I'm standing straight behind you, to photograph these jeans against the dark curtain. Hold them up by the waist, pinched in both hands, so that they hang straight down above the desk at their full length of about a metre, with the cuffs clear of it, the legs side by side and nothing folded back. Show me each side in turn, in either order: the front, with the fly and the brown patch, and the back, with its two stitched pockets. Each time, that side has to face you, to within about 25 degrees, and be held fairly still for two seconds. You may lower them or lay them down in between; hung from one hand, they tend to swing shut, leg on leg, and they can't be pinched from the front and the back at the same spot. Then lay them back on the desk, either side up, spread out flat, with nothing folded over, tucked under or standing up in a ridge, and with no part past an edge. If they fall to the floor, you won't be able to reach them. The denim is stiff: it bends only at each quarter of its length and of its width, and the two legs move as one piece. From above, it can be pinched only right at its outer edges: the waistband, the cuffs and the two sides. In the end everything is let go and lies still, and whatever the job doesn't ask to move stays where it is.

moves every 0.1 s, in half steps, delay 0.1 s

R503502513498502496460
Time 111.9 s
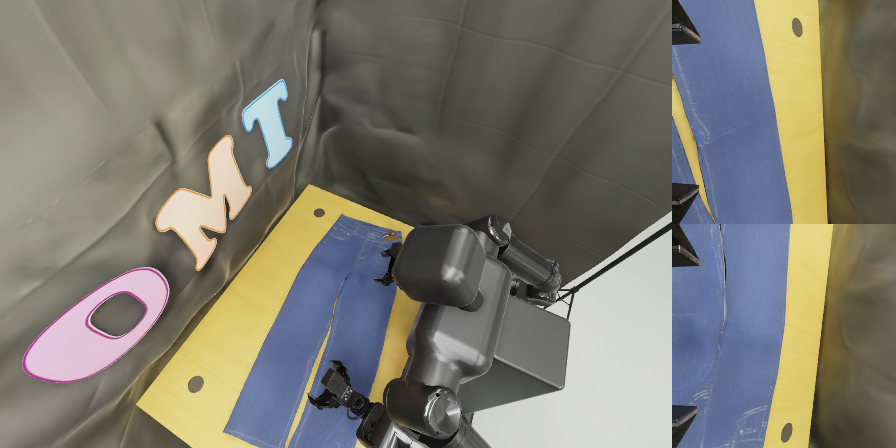C555 R534788397422557526531499595108e652726352 L482788298434557549558498581107e587727228

R505504525496502489460
R506500549493504481460e491526560
R506500568489506475465e479540581
R505496585492504472477
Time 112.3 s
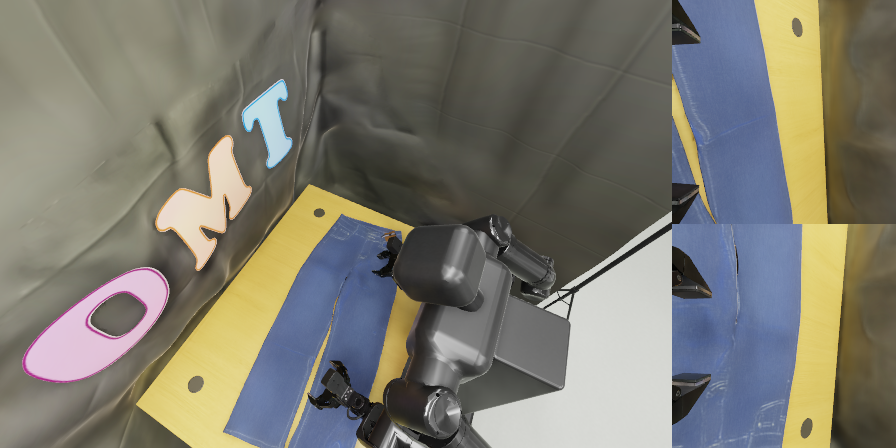C555 R537791405433570523534501594056e648732360 L482788298434557549558498581107e587727228

R507496592490508471488
R505494598490508471500
R502492598490508471500
R503494599489508470500
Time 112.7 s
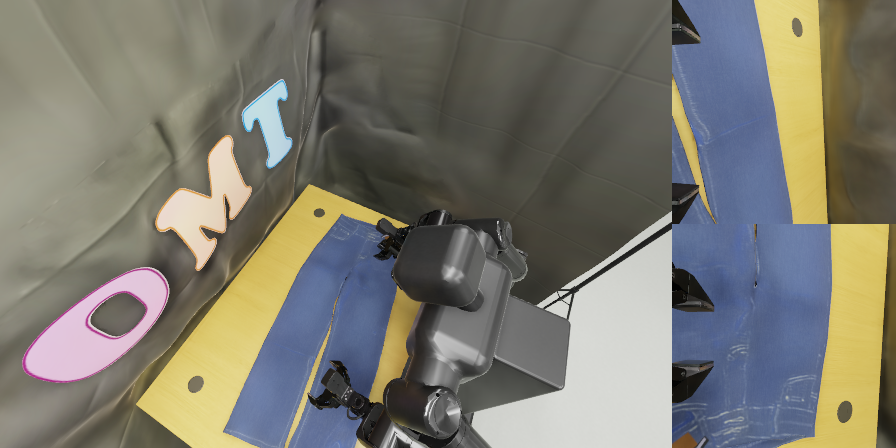C555 R541793421454587518539502592044e635741377 L482788298434557549558498581107e587727228

R501496595489508470500
R518502603487510463500e460428701
R523498616485512459500e445414697
R523492613485512462500e441414670
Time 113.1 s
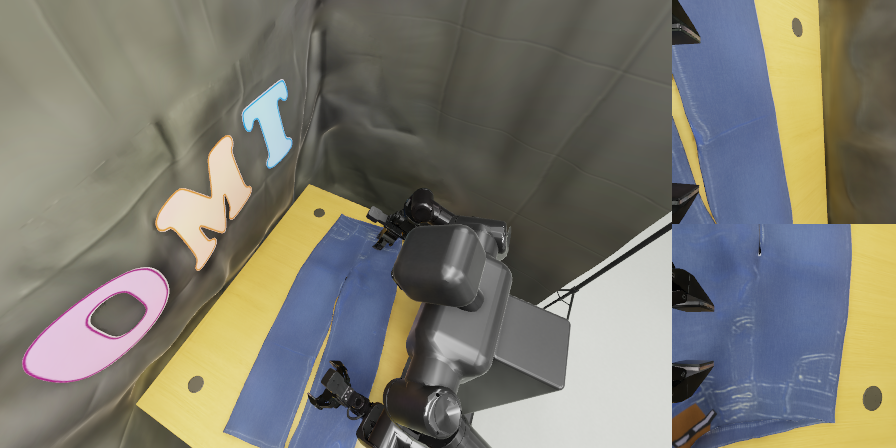C555 R541795430466593513541502591044e626740398 L482788298434557549558498581107e587727228

R522488607487512466500e441418636
R513490578494508476500e461438587
R503496537499504489500
R501502508
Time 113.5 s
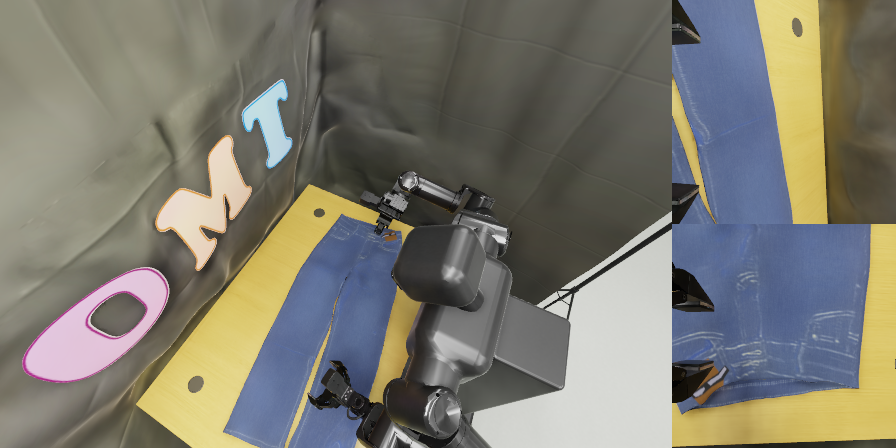C555 R544794446485599508546500589044e618727420 L482788298434557549558498581107e587727228

Re502488510
Re504488508
hold
hold
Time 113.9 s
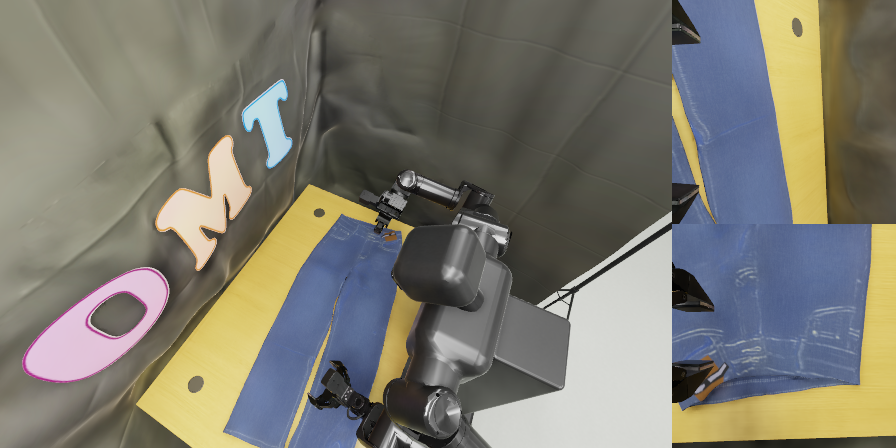C555 R544794447486599508547499588044e618725422 L482788298434557549558498581107e587727228

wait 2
R518516515498496499500
R535532529
R552542546501494498500e539444522
R561552551501492498500e541424532
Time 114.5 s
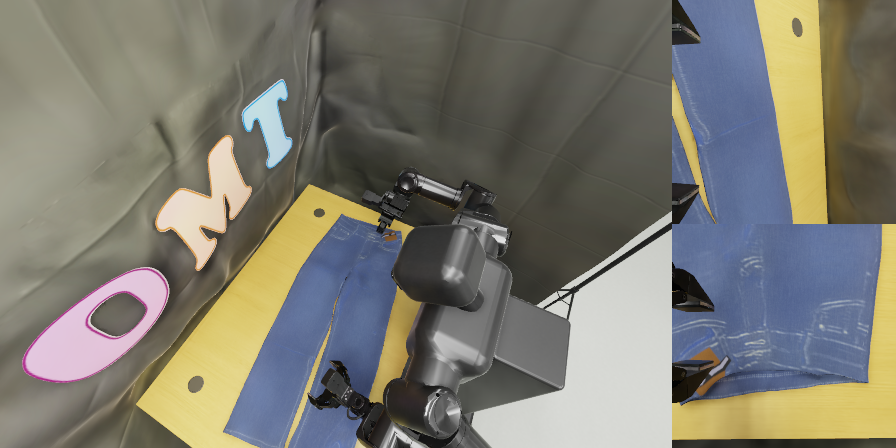C555 R547799451485599506545502589044e620723423 L482788298434557549558498581107e587727228

R576558556504490493500
R575562550501490493500
R565556547499492494500
R562550544501494496500
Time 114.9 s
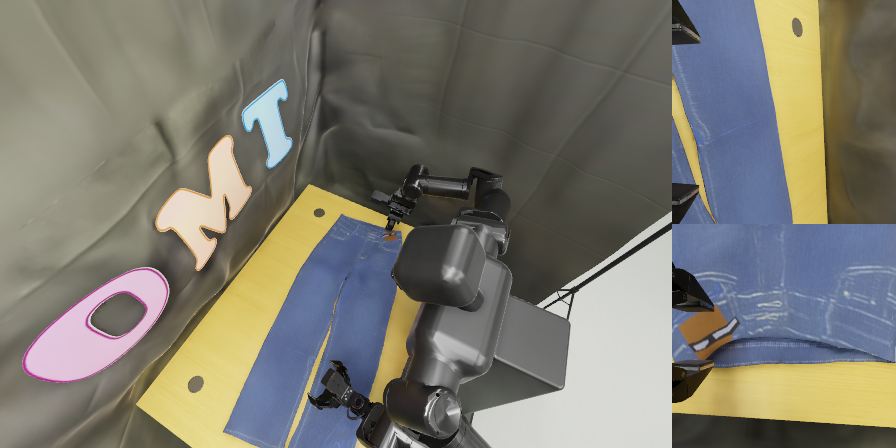C555 R561811463486599505538501593044e625711427 L482788298434557549558498581107e587727228

R544534532500496497500
R533524520
R513510513
R505502507
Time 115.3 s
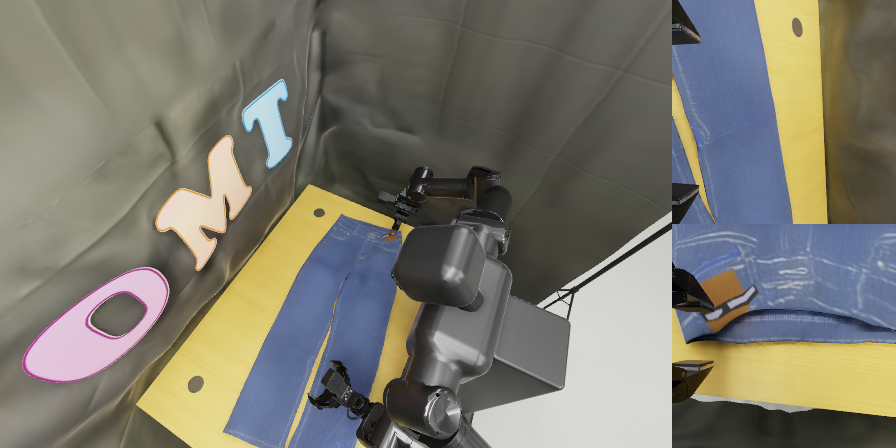C555 R567816467487599504536501593044e626710428 L482788298434557549558498581107e587727228

R499498504
R499498504
R499498504
R500500503
R502500504
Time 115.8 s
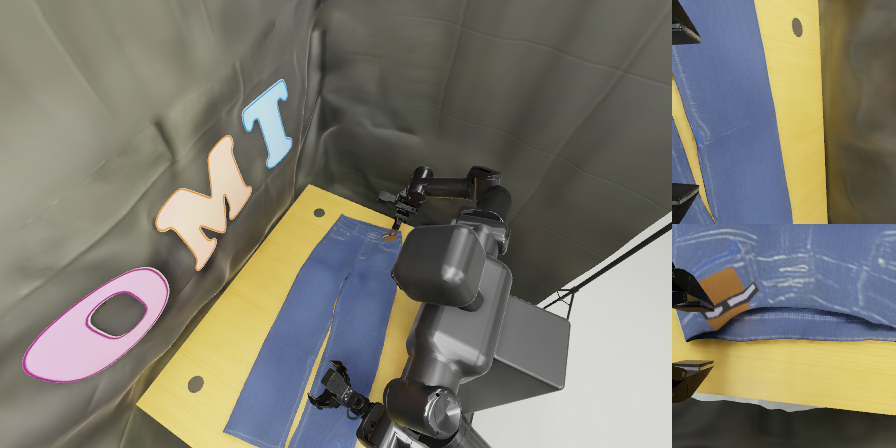C555 R567816467487599504536501593044e626710428 L482788298434557549558498581107e587727228

hold
hold
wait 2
R504522498500498500500
R507540498
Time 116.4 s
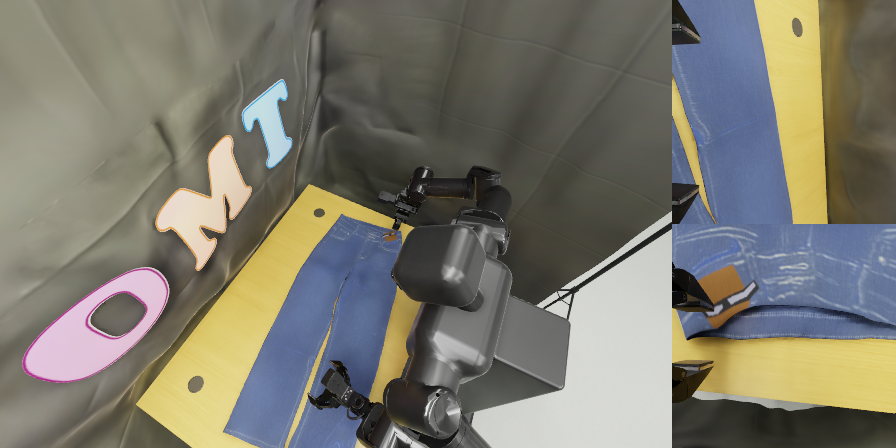C555 R568817468487599505535500594044e625711428 L482788298434557549558498581107e587727228

R508544491
R504530493
R501524496
R500522497
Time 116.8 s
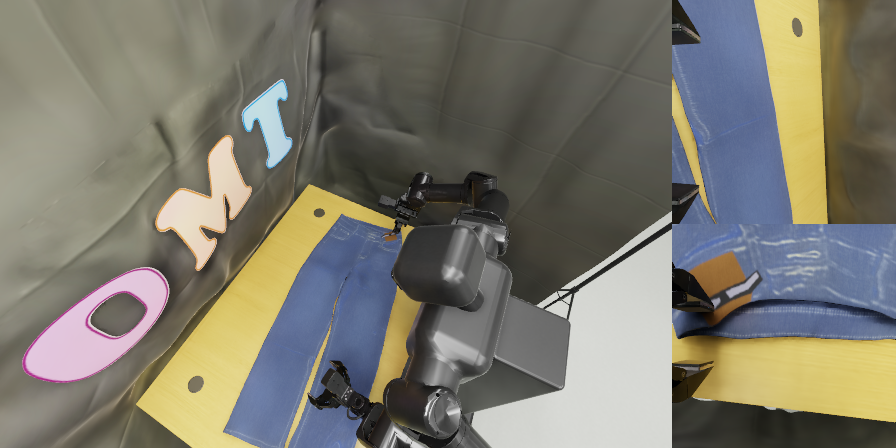C555 R569824467487599505535500594044e624714426 L482788298434557549558498581107e587727228

R498520496
R498512496
R500510497
R498512499
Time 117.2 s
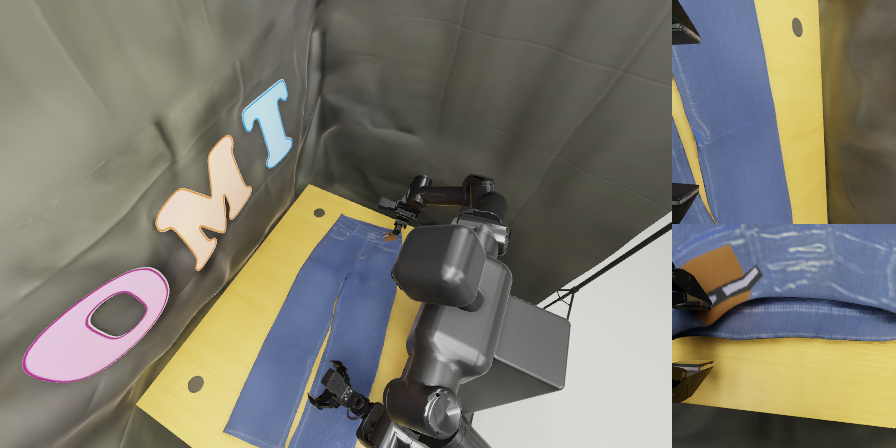C555 R569827467487599505535500594044e623717426 L482788298434557549558498581107e587727228

R500516497
R498516496
R498514496
R499512494
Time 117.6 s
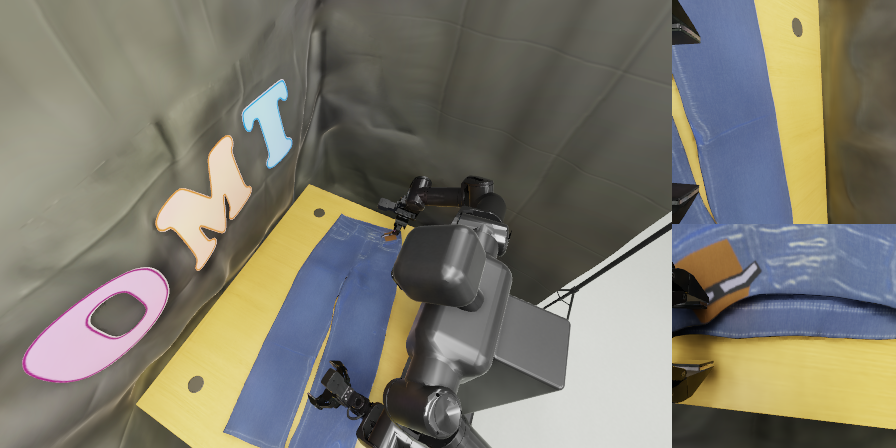C555 R569829468487599505535500594044e622718425 L482788298434557549558498581107e587727228

R502510494
R504510493
R504508493
R504508493
R504508493
R504508493
R504508493
R504508493
R504508493
R504508493
R504508493
R504508493
R504508493500500500460
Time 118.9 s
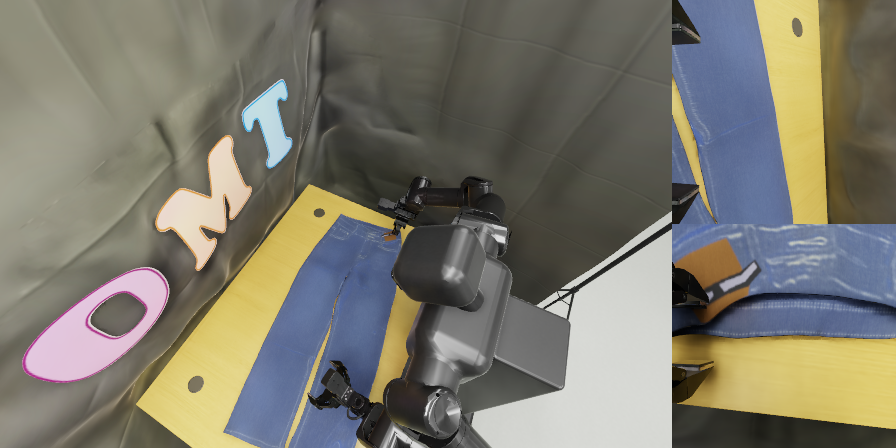C555 R568829468487599505535500594044e622718425 L482788298434557549558498581107e587727228

R504508493500500500460
R508506496503500497467
R514510493501500496483
R512510486497500497491
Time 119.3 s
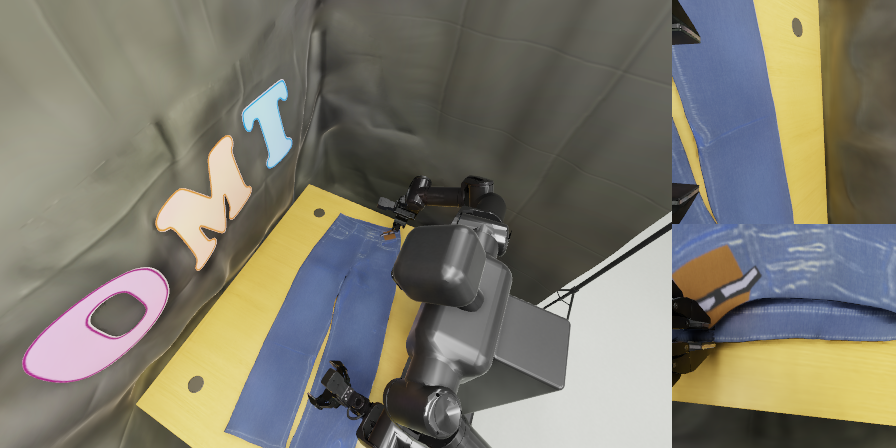C555 R568828469486599506535499594009e622718425 L482788298434557549558498581107e587727228

R510510488497500497491
R510510488497500497491
R512510486
R512510486
R510510488
R510510488
R510510488
R510510488
R510510488
R510510488
R510510488
R510510488
R510510488
R510510488
R510510488
R510496485493500499491 L503510503497500495460
R510482485489500501491 L505518504495498488460
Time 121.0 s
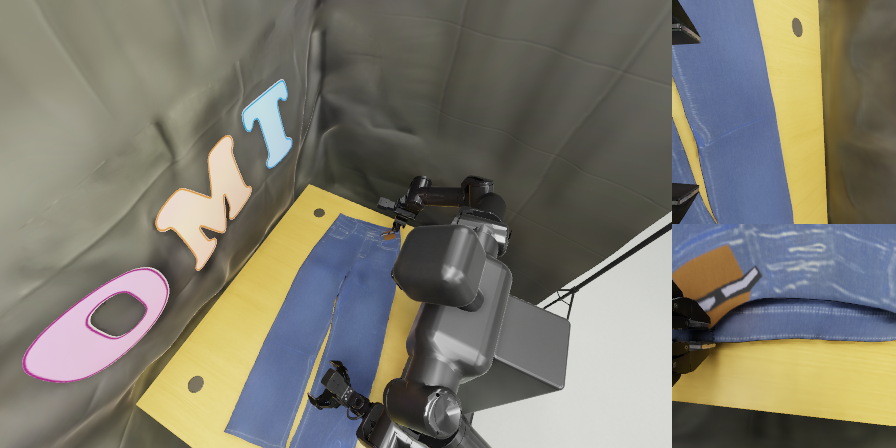C555 R568827468485599504535501594009e623716426 L483790298435559548558498581099e586728228

R506452487481500505491 L505530512491496480460e459528489
R499424492475500508491 L509542518487496471460e443544494
R498410493474500509491 L510548522486500467460
R498406490474500509491 L508550522484496466466
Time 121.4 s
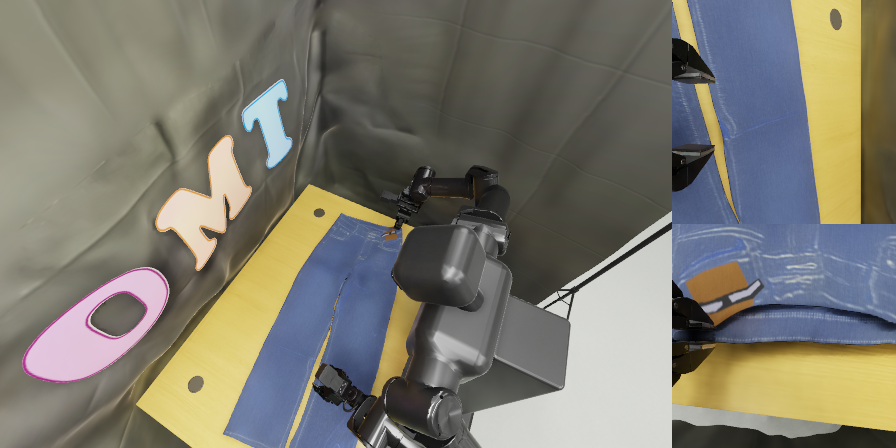C555 R568816465481598489535517592009e624708429 L485798299446574541555495583046e579734229

R496410483474500509491 L506552524483494465481
R495414478474498509491 L507552526484496463493e427568572
R491416467472498508491 L504554527485496464500e422558575
R491416458472500508491e515474497 L497558516481494466500
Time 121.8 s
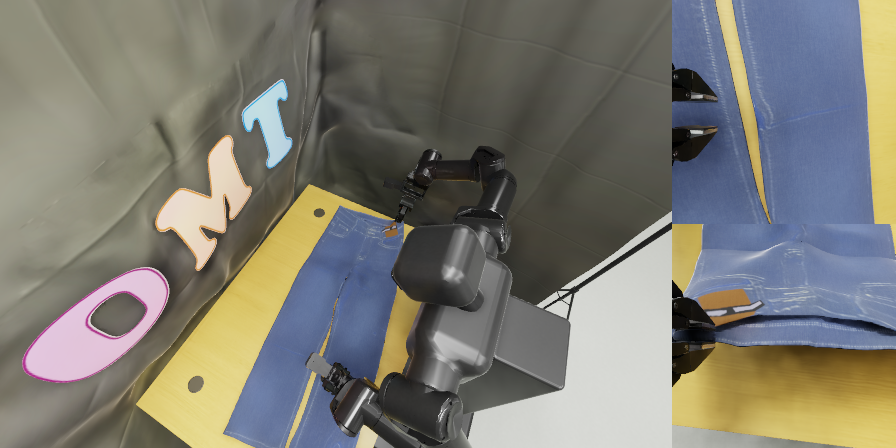C555 R566797460473591469532539586009e626695433 L490811303469591528551491586020e567747242

R483414439471500510491e530508483 L502556517487494471500
R476412425470500511491 L495554509491496480500
R468416413471500513491 L498548499493498489500
R465424408475500511491 L496538499
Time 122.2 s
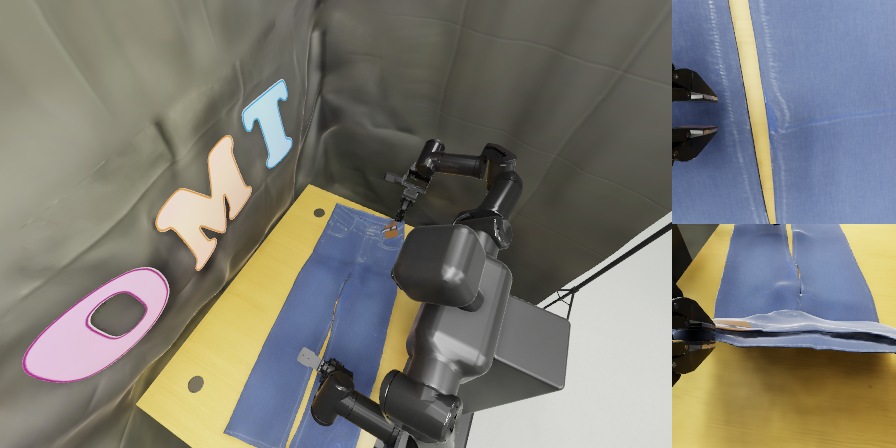C555 R562779447467580450529559576009e630694431 L491822306486597519546489588020e555754251

R461436400478500510491 L502530501e479496466
R458442394482500509491 L503526500e475494464
R463454407485498508491 L501522493
R469462425486498507491e506490499 L504522493
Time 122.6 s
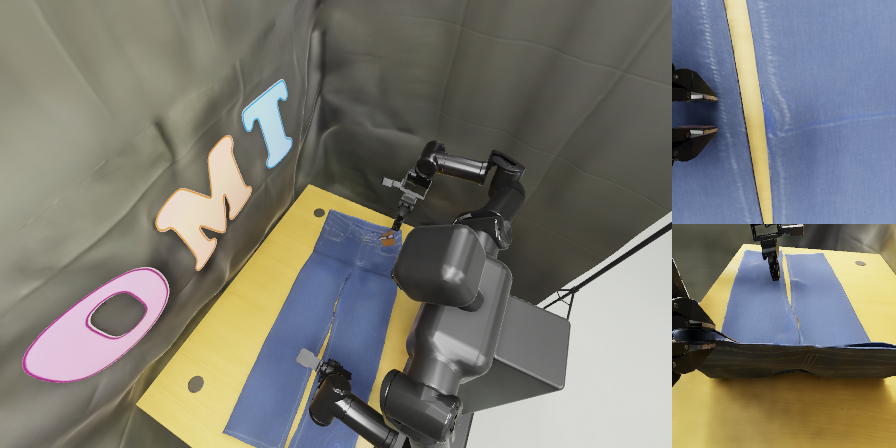C555 R554766425462570440525571566009e634698428 L490827307485597520547489588020e550753246

R483480455492500504491e505480504 L506520492
R501496483 L506518492e489498485
R504498493 L506516492e489498485
R501498493 L508516491
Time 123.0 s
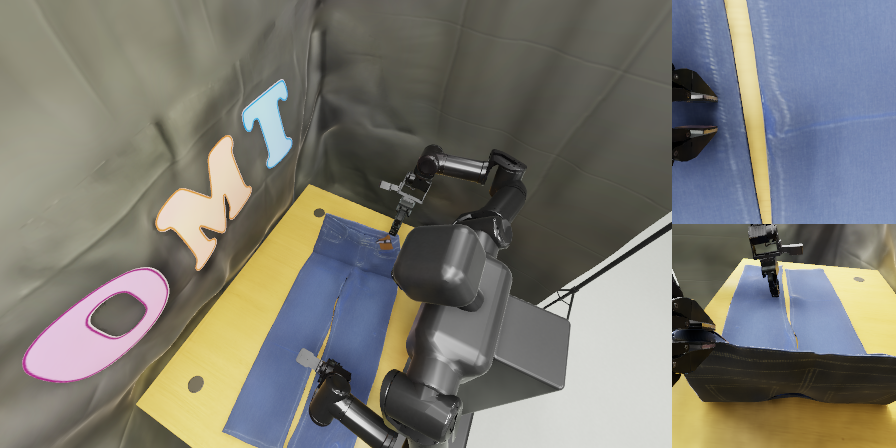C555 R552764421461568438524573564009e635697427 L489827307485597520546489588020e549753245

R501498493 L508516491
R501498493 L508516491
R501498493 L508516491
R501498496 L508516491
L509516492
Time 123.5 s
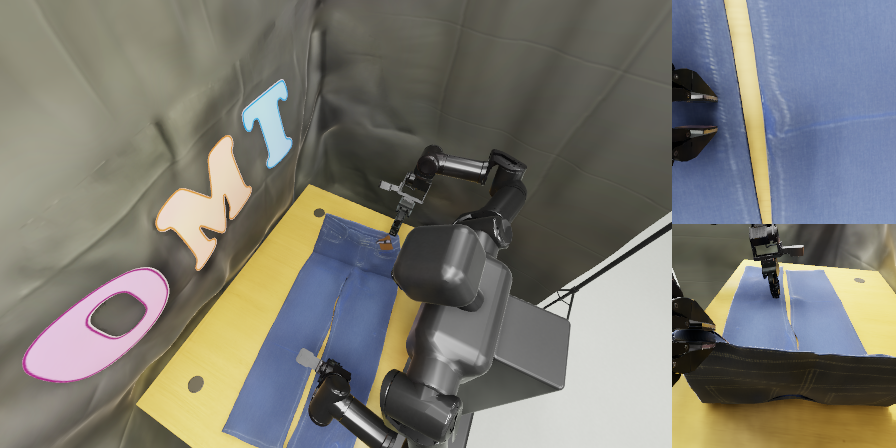C555 R552764420461568437524573564009e635697427 L489827307485597520547489588020e549753244

L509516492
L508516491
L508516491
L509516492
R487498466 L509516492
R475496433 L509516489
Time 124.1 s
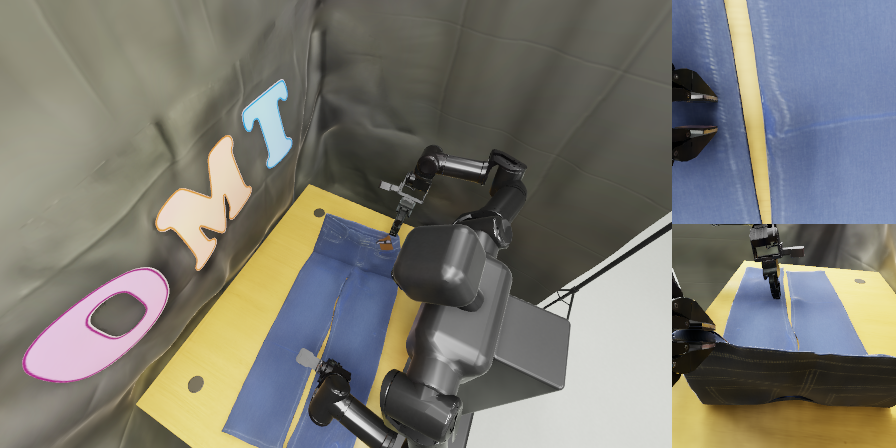C555 R551764418461568437524573564009e635697427 L489827307485597520547489588020e548753244

R466496404 L511516491
R460500391502500501491e499486504 L511516491e480492471
R460510386504498498491e493480512 L515516489e475490464
R465518382508498496491 L517518486
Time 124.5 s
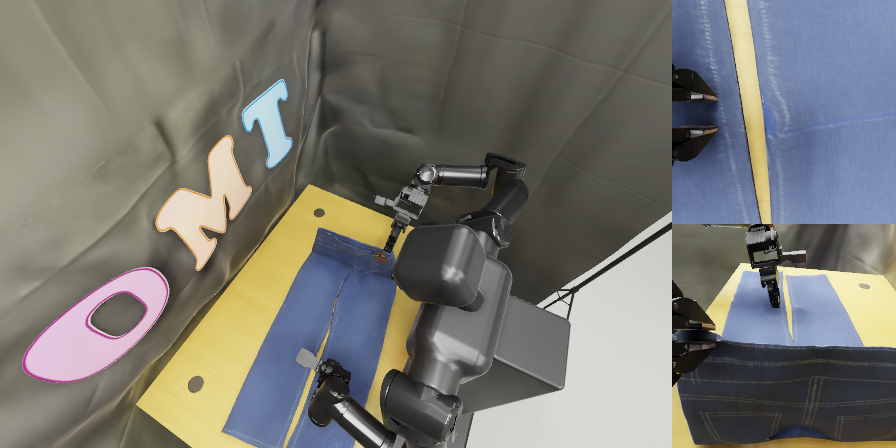C555 R544764399461569439525572565009e635696427 L489827307484597520546489588020e547752242

R468528385511498496491 L521518484495502496500
R471534385512498495491 L524518484497500495500
R481540401515498494491 L528518482497500495500e496490473
R499528442509496495491 L527518481494502495500e492490472
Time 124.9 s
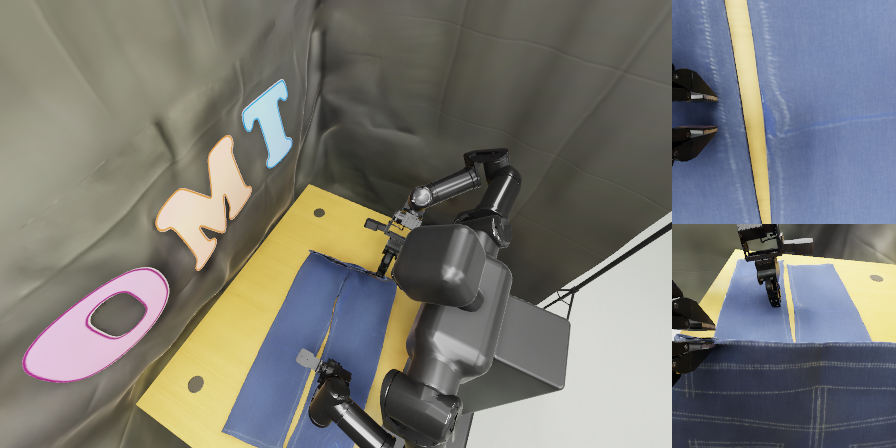C555 R536770377463575446528565571009e624689434 L489827307484596521545488588020e545751239

R504536446512494492491e366434536 L531520479494504495500
R489552436519498493491 L532520480495502493500
R493562418520494491491 L536518478495502493500
R497576417523496488491 L539518478495502493500
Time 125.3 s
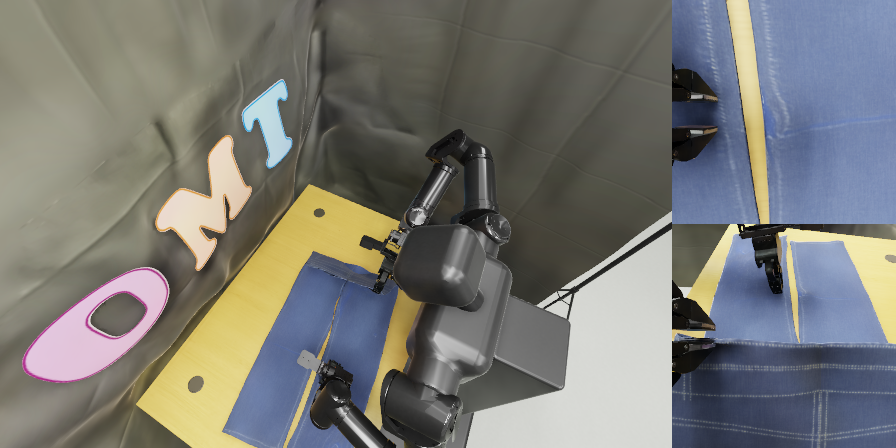C555 R534779366467583456530554578009e595678441 L490827306483596521545489588020e544750235

R496588414526496488491 L539520478495502493500
R501600420530496486491 L539520478495502493500
R502608429533498486491 L540520476494502495500
R506606445536498485491 L539520475494502495500
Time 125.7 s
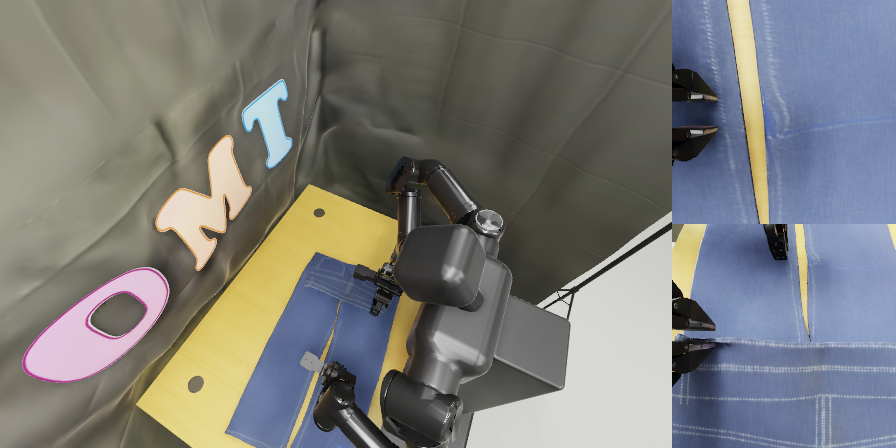C555 R532798352475594475534532588009e562694432 L493827305483596521545488588020e546749234

R512604458536498485491 L536520475494504495500e507490482
R512594471534498487491e452590411 L535520474494502495500e504490483
R515586479533498486491e474582419 L535520474492502494500
R514564486523498488491 L529520475492502494500
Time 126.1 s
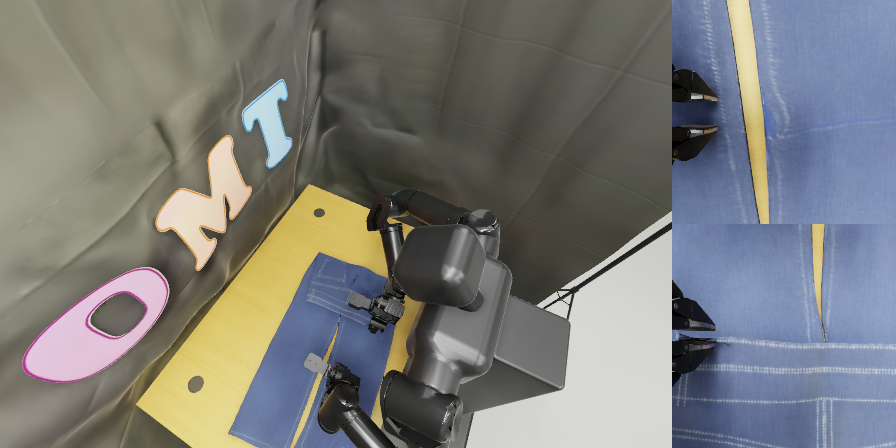C555 R532817345484599501536505593009e546713414 L496827304484596522546488588020e548747231

R513542487515498492491 L523520475494502495500
R509520492508498496491 L521518478493502496500
R507506495e510514498 L518518479493502496500
R505502497e512508505 L517518480493502496500
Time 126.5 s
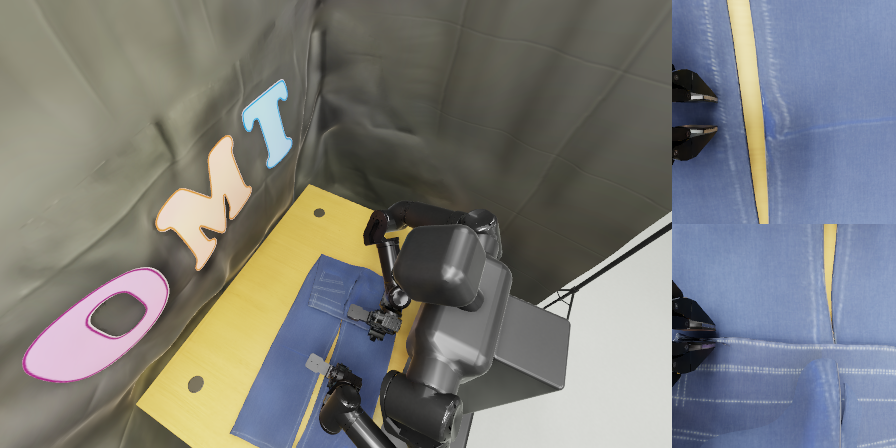C555 R533825344488599510536495593009e544720406 L497827304484596522546488588020e548747231

R504502498 L517518480493502496500
R504502498 L517518480494502495500
R504500498 L517518480494502495500
L517518480493500496500
L515518479494500498500
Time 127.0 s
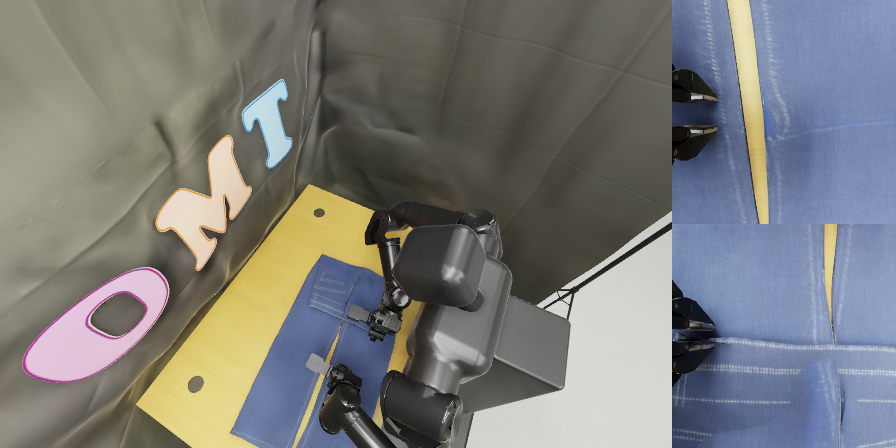C555 R533825344488599510536495593009e545721407 L497827304485596521546488588019e548747231

L515518482495502496500
L517518480494502495500
L517518480493502496500
L514518480493502496500
